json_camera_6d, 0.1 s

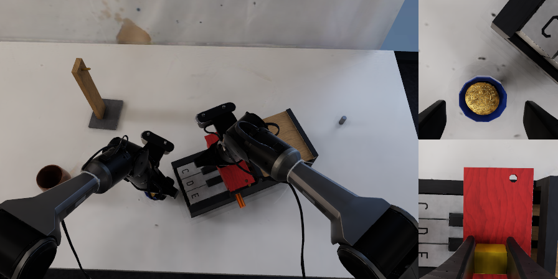R 38 34 796, -11 19 98, 92 -35 17, 26. L -139 110 845, 6 36 93, 87 44 -23, 68. Camera 875, 0 -46 -89
{"right": {"position": [0.038, 0.034, 0.796], "rotation": [-0.376, -0.917, 0.134, 0.920, -0.353, 0.168], "gripper": 0.026}, "left": {"position": [-0.139, 0.110, 0.845], "rotation": [0.493, -0.822, 0.286, 0.868, 0.440, -0.231], "gripper": 0.068}}

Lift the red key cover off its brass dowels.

{"right": {"position": [0.040, 0.032, 0.788], "rotation": [-0.359, -0.924, 0.133, 0.927, -0.336, 0.168], "gripper": 0.000}, "left": {"position": [-0.139, 0.106, 0.843], "rotation": [0.493, -0.821, 0.287, 0.868, 0.442, -0.225], "gripper": 0.068}}
